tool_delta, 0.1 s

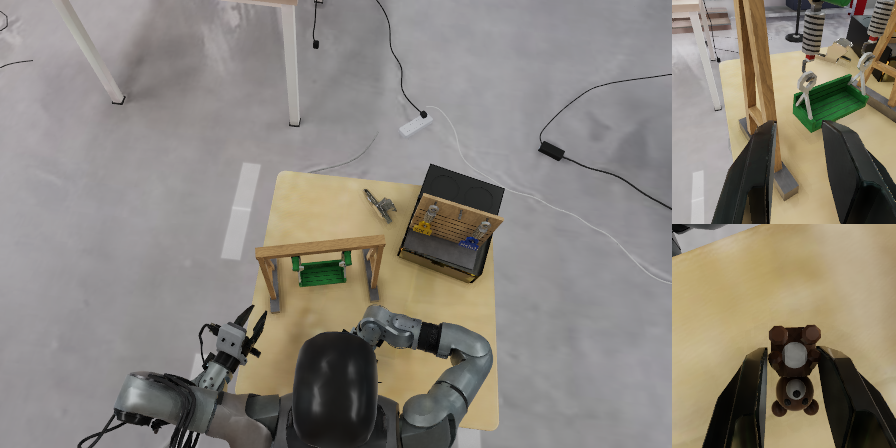R 50 1023 114, -29 87 -39, -86 -6 50, 26. L -147 911 206, 44 18 88, 90 0 -44, 26. Camera 1073, 2 91 42, 100 -2 0

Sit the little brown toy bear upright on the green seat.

R478537464494453478474 L500500500500500500501
